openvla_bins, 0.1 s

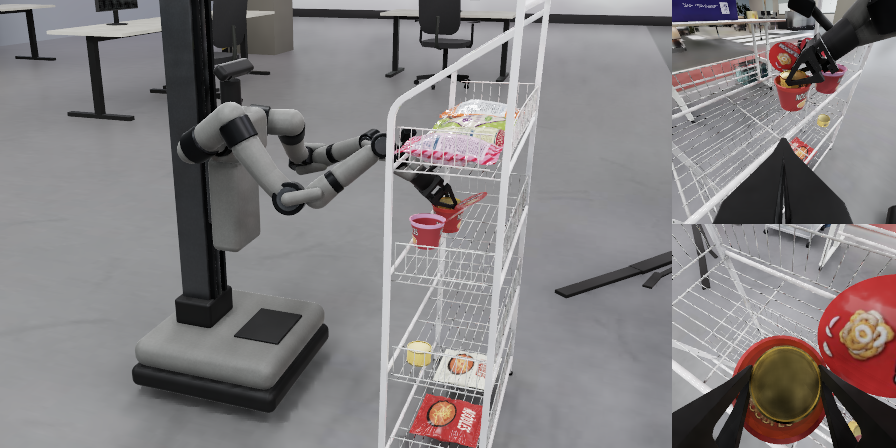R 310 -61 1946, 74 56 37, 19 34 -92, 62. L 245 -150 2134, 39 51 -77, -92 14 -37, 0. Base. Camera 427, 0 -94 -34

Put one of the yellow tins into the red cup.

128 127 128 127 128 127 218 128 128 128 128 128 128 0 128 128 128
